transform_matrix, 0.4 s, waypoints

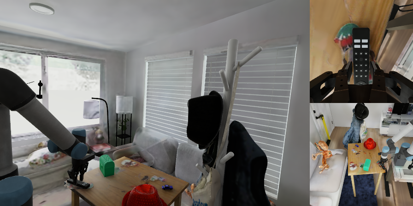R 308 202 39, -1 0 -100, -92 -40 1, 35. Camera -48 -754 608, 71 70 -10, 71 -70 5
matrix: 0.396 -0.918 -0.006 0.308 -0.918 -0.396 0.001 0.202 -0.003 0.006 -1.000 0.039; gripper: 0.035

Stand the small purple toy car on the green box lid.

matrix: 0.389 -0.921 -0.003 0.333 -0.921 -0.389 0.002 0.179 -0.003 0.003 -1.000 0.071; gripper: 0.054
